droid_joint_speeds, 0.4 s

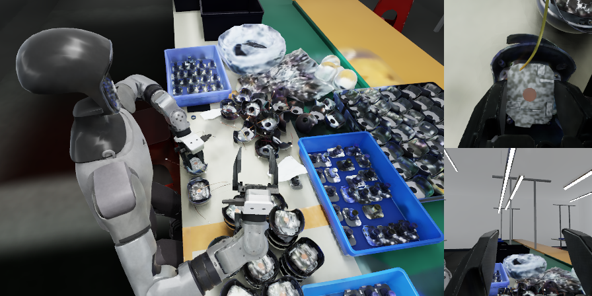R joints -15 -49 1 -6 81 -10 57, 269 -136 308, 32 77 55, 92 -38 0, 56. L joints -33 69 -44 -44 -48 58 -16, 180 73 39, 14 -50 -86, -97 -25 -1, 37. Camera 105 -407 697, 21 61 -77, 94 -33 0

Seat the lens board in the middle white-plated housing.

[0.00, 0.00, 0.00, 0.00, 0.00, 0.00, 0.00, 0.30, 0.00, 0.00, 0.01, -0.01, -0.02, 0.02, 0.00, 0.36]
